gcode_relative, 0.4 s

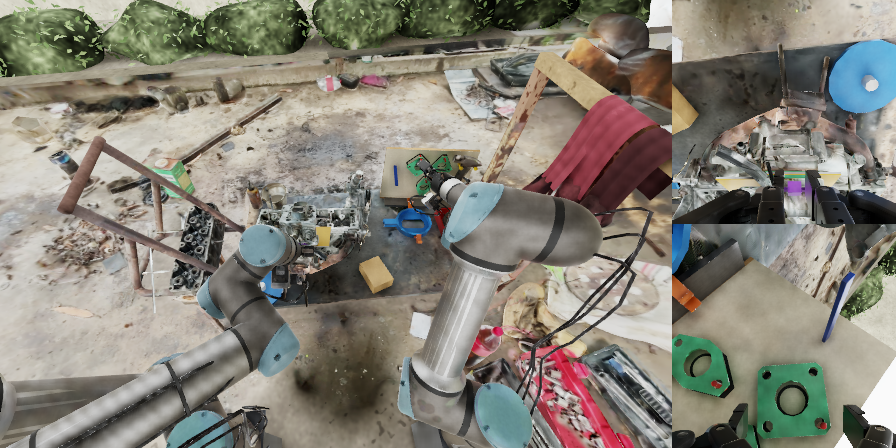R 756 -354 220, 93 15 -32, 16 64 75, 79. L 423 119 241, 51 -7 -86, 11 99 -2, 20. Camera -43 26 924, 63 -4 -77, -8 -100 -2

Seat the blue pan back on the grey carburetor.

T1 G91 G1 X0.0 Y0.0 Z0.0 A0.0 B0.0 C0.0 S78.4
T2 G91 G1 X-3.6 Y0.4 Z1.5 A0.0 B0.0 C0.0 S20.1
